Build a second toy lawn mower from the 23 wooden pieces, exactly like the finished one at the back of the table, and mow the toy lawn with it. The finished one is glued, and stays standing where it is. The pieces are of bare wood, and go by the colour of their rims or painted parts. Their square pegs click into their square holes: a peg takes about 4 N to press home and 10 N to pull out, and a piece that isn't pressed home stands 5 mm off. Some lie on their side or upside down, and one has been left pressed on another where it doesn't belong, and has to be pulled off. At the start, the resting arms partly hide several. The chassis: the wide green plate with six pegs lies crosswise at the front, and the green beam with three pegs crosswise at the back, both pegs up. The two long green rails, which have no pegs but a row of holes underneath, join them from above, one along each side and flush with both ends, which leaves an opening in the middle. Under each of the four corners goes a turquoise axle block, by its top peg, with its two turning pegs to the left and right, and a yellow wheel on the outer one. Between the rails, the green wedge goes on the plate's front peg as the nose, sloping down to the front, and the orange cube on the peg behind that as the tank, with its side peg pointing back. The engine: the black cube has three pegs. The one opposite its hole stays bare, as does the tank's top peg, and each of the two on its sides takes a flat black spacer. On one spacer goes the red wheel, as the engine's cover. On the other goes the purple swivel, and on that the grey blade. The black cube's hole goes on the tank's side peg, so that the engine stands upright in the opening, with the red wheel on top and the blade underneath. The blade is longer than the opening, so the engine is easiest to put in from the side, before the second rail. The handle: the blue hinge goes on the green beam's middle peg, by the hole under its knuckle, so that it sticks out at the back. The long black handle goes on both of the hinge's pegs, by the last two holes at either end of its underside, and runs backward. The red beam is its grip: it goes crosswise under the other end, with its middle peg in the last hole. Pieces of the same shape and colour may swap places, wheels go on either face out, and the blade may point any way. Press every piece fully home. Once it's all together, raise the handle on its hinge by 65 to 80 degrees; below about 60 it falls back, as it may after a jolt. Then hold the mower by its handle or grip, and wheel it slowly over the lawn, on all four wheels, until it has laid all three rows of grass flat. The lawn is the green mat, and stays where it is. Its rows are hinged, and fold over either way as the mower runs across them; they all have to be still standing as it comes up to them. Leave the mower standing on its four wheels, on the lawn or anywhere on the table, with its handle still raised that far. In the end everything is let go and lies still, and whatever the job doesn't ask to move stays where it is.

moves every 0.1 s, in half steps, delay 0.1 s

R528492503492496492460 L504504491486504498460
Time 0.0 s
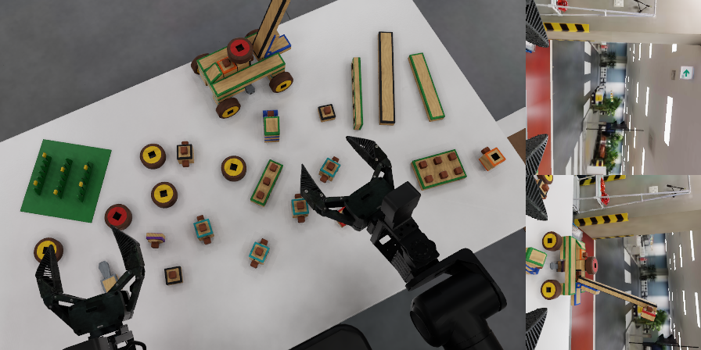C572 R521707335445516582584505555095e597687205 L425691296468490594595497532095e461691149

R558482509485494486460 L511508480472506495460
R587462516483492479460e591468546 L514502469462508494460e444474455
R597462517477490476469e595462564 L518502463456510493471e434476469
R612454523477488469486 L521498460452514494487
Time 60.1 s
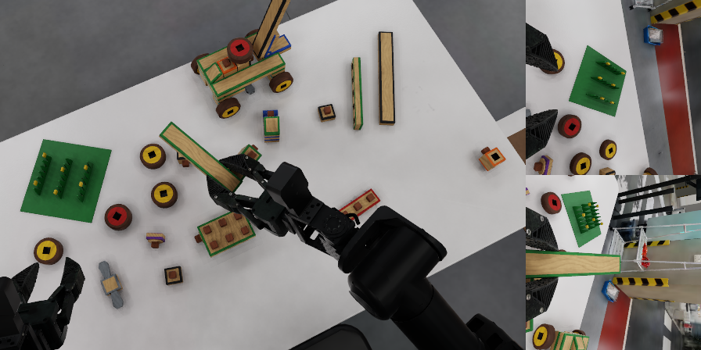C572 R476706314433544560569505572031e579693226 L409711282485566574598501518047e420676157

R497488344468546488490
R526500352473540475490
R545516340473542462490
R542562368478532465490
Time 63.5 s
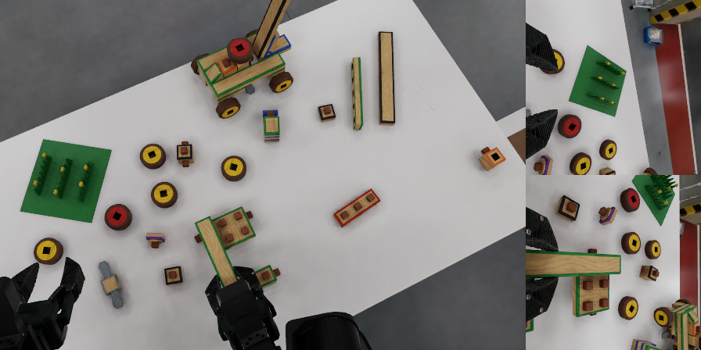C572 R481732280469569566591500542031e582693221 L409711282485566574598501518047e420676157

R505512495e510498517
R506512491e510498519
R501508494
R499508498
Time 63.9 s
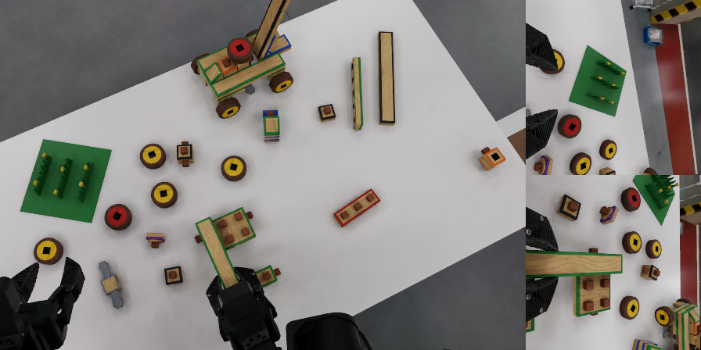C572 R481733279469569566591500542031e583693223 L409711282485566574598501518047e420676157

R498508500
R500508502
R504508501
R506508500e507498514
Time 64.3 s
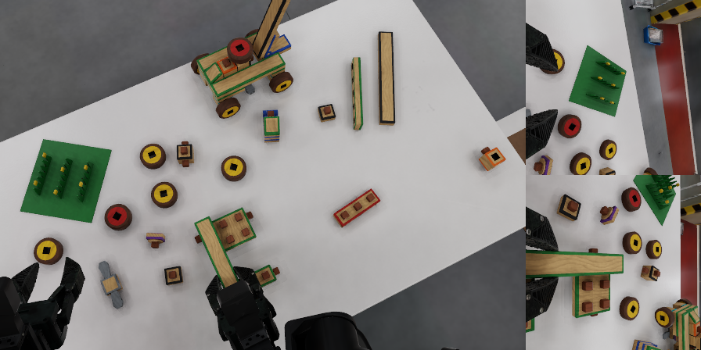C572 R481734280469569566590500543031e583693224 L409711282485566574598501518047e420676157

R505506497e506498516
R503508497
R501506496
R503506497
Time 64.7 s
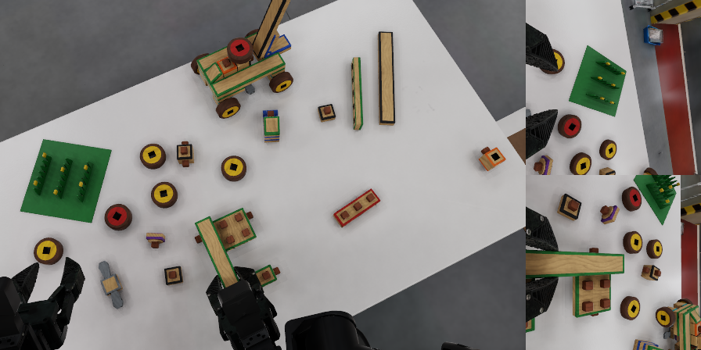C572 R481734280469569566591500542031e584693225 L409711282485566574598501518047e420676157

R503506497
R503508497
R500500500
hold
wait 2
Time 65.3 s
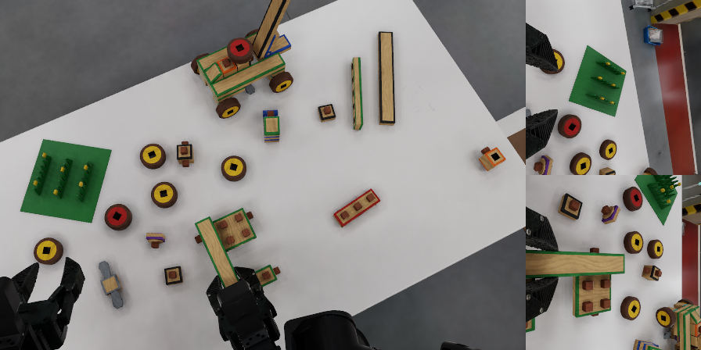C572 R481734279469569566590500543031e583693226 L409711282485566574598501518047e420676157

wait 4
R500498500
R500494500
R502486492492502498490
R503480486485504494490
R501468494491502496490
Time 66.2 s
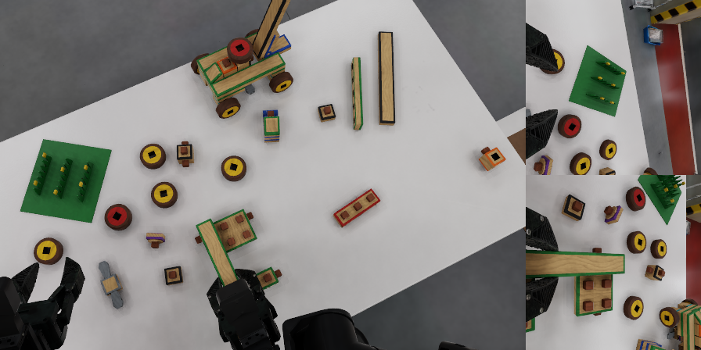C572 R482733277472574561591499542031e582693225 L409711282485566574598501518047e420676157

R497458503
R496474507
R497496505
R500504502
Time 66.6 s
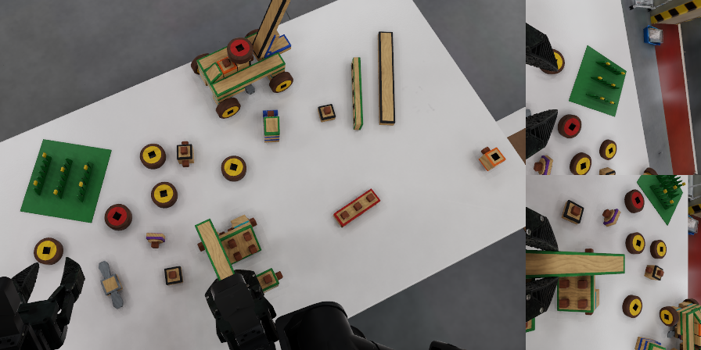C572 R481728277472575561591500542031e578694225 L409711282485566574598501518047e420676157

R501502502
hold
hold
R519482523503500503490 L535510499501514511513
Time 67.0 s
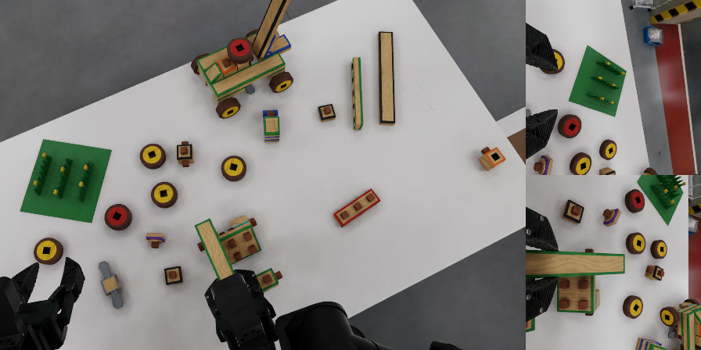C572 R481729277472575561591499542031e580694226 L409711282485566574598501518047e419675156

R534464546505498503490 L572518500503528521513
R552452571509496504490 L619534495502546532510
R561446584513496507490 L637540496502556540500
R574446599515496506490 L655548492499562545500
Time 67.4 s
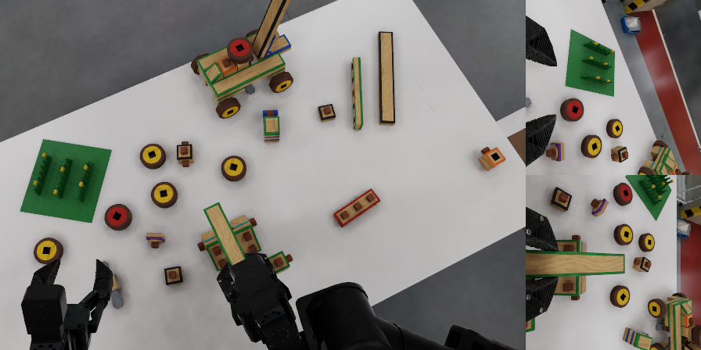C572 R490721288467571563589501545031e588691231 L426715283491560579597525492059e416671155

R579450603515494506490 L659548493501564546500
R583456610517492506490e594458537 L660544496501564546500
R587462611517494506490e598448527 L659544493501564546500
R591474610515496504490 L656538497501562544500
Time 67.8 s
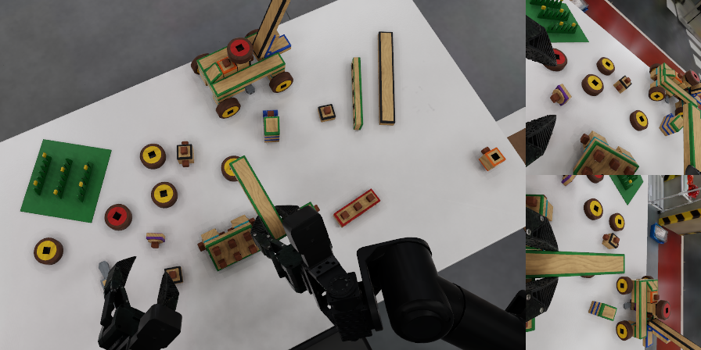C572 R504713308459562566586503551031e606683239 L455724283505558581570556455059e411669162

R591480610517494504490 L650540495501560544500
R589494605515494504490 L627536496501550535500
R586506599514494503490 L607532494501540527500
R574514583510496502490 L558518498500522515500
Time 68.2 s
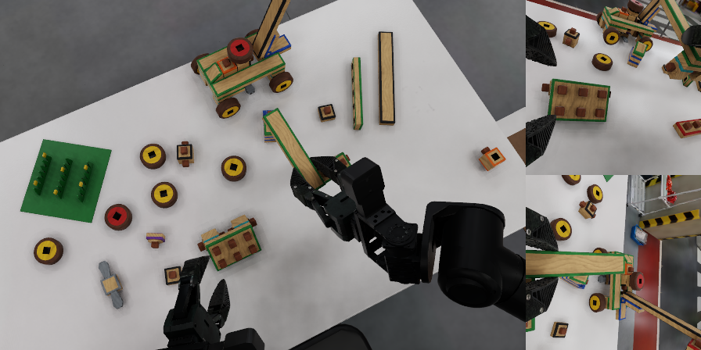C572 R519710329451553570583502556031e621672241 L479730283517560578534571438059e412671176

R565518570508498500490 L523508498499508504500
R535512540
R516504517e500502494
hold
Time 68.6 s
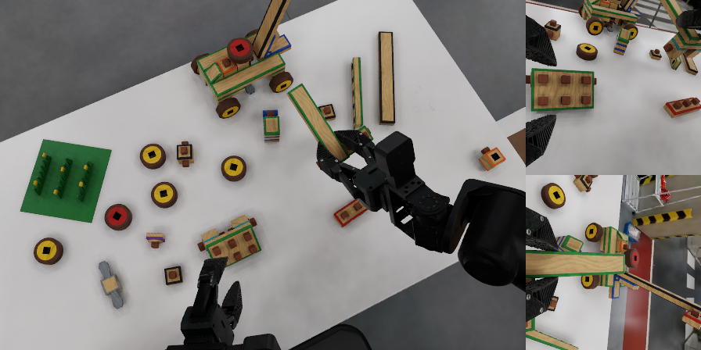C572 R527713337451550571582500557031e626667241 L482731282519561577530571437059e413672180

hold
hold
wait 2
L502512515
L507524531500498502500
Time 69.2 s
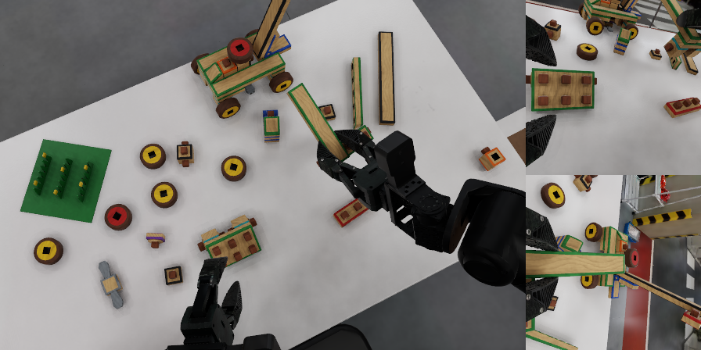C572 R527712338451550571582500557031e625668241 L482732283519561577530571437059e414673181

L508530541
L510530542
L504524532
L503514521
